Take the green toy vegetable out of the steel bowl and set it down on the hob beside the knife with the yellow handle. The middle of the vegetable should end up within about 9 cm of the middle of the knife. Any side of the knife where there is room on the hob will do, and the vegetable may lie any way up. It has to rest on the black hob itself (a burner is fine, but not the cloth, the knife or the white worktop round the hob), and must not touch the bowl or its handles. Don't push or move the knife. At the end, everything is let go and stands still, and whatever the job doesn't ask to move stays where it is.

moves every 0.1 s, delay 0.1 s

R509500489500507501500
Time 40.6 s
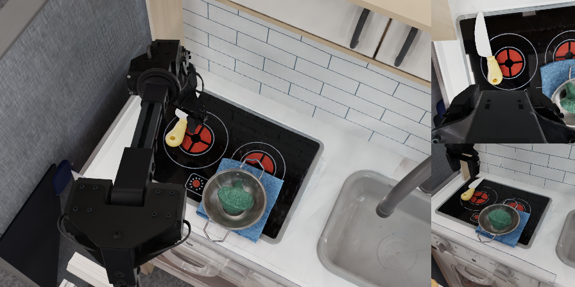C564 R484691351504600501418503557056

R518499477500515501500
R523499470500516501500
R526497470501515500500
R526498470501514500500
R525499470501513501500
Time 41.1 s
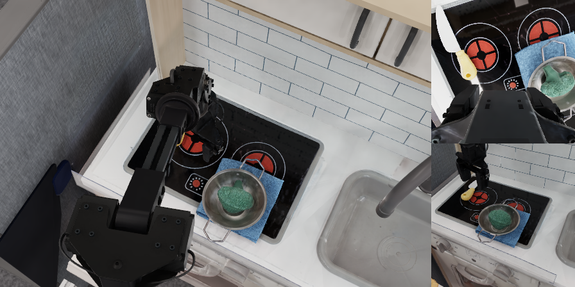C564 R490693341502600498428503569056

R524499470501514501500
R522499474501512500500
R516499481501508500500
R514499485501510500500
R512501485501511500500
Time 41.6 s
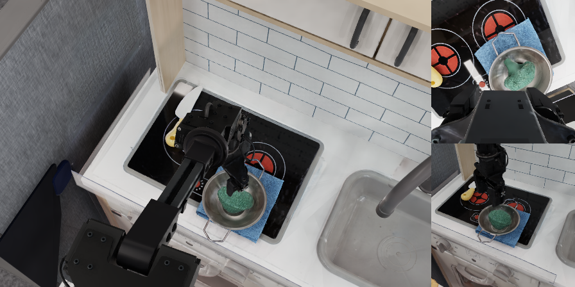C564 R500693328500600498443502582056

R510501486501510501500
R508500489501509500500
R506499493501506499500
R503502497501503500500
R502505498
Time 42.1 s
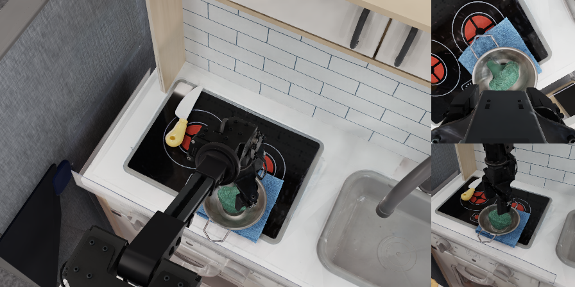C564 R504694323499600499453500588056

R501506497
R500507497
R500507497
R500506497
R500503497
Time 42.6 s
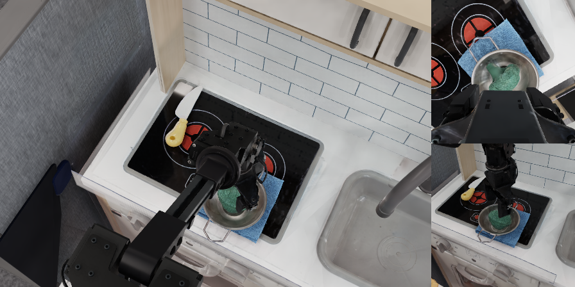C564 R504696323500600501453499588056

R500501498
R500501498
R500501498
R500501498
hold
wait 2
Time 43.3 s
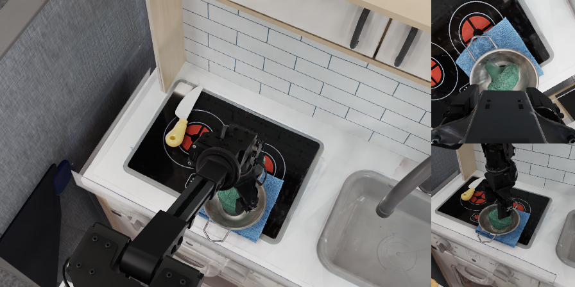C564 R504697323499600500454499589056

hold
R501508500
R501515500
R500516498
R500511498
R500509499
R500509499
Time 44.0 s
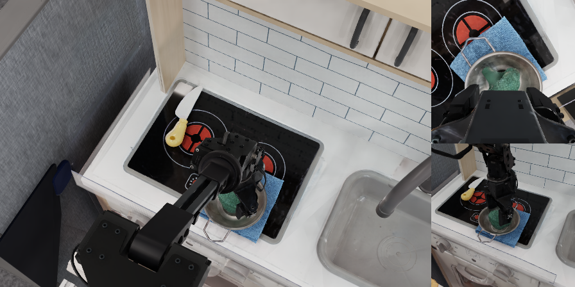C564 R504702323500600501454499589056

R499509498
R499508499
R500508500
R500508499
R499506499
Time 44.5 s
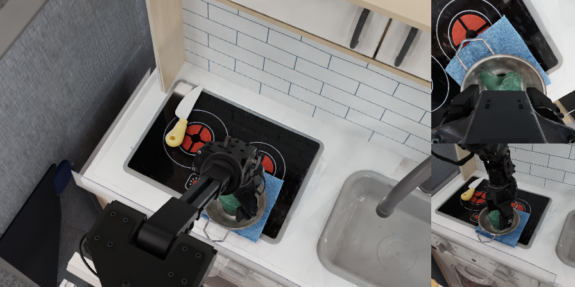C564 R504706323500600501454499589056

R499503499
hold
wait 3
R500500501500500499492
R500500501500500499492
R499500500500500500484
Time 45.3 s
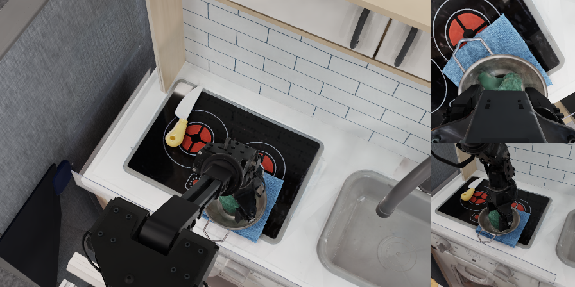C564 R504707323500600501455499589051

R500500500500499500484
R500500500500499500484
R500500500500500500484
R500500500500500500484
R500500500500500500492
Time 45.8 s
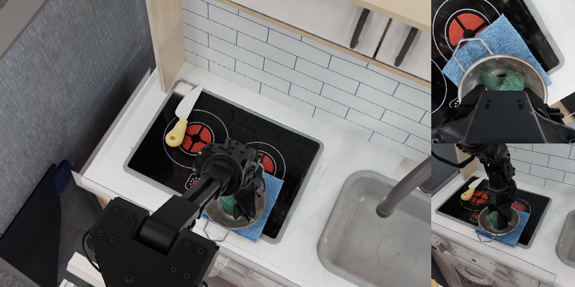C564 R504707323500600501455499589041

R500500500500500500492
R501492502500500500492
R502485504
R501470503
R501458502
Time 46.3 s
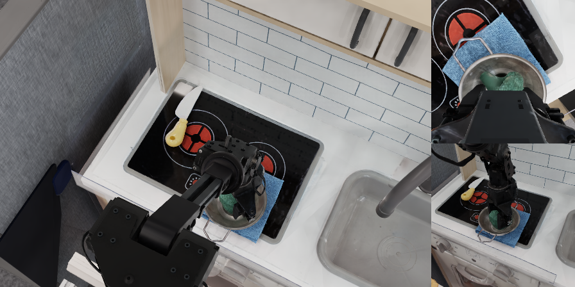C564 R504705323499600499455501589041

R501469503
R501487502
R500496499
R500497500
R500497500
R500497499
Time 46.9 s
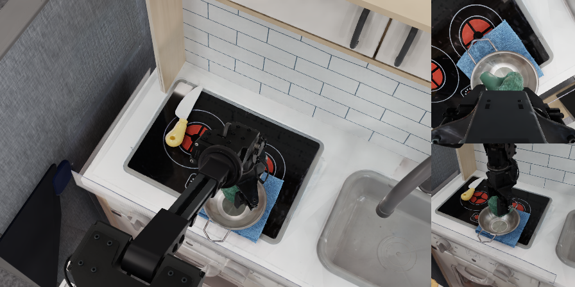C564 R504697323499600500455499589041

R500497500
hold
hold
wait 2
R497499511
R493499522
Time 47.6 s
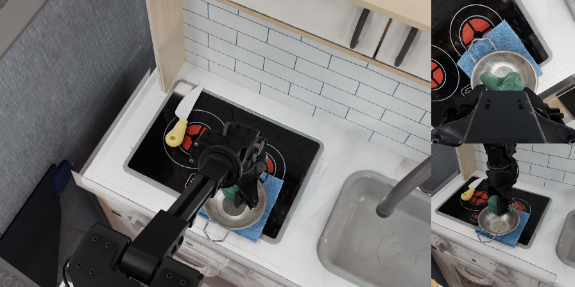C564 R505695324500600501455499590041

R491500531
R490503534
R490503534
R490507533
R490510534
